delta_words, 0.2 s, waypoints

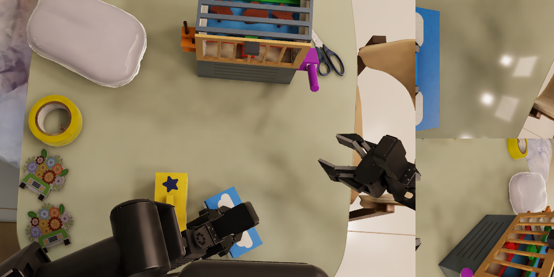R 252 967 192, -65 57 50, 61 1 79, 56. L 50 1049 56, 47 84 26, 44 3 -90, 34. Camera 1168, 0 97 22, 100 0 0

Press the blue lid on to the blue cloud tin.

R open 1 L left 6 down 7 near 1 tipright 2 close 34
